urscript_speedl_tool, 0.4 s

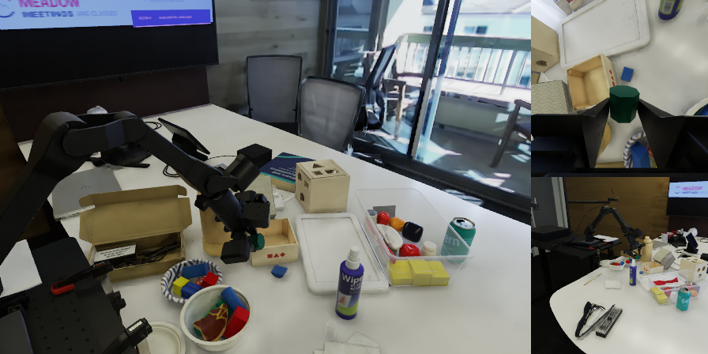R -36 514 645, 39 88 27, -10 33 -94, 36. Camera 638, 0 46 89, 100 1 0

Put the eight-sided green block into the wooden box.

speedl(in_tool([0.051, -0.149, 0.101, 0.19, 0.12, -0.79]), a=5)
rq_move(164)
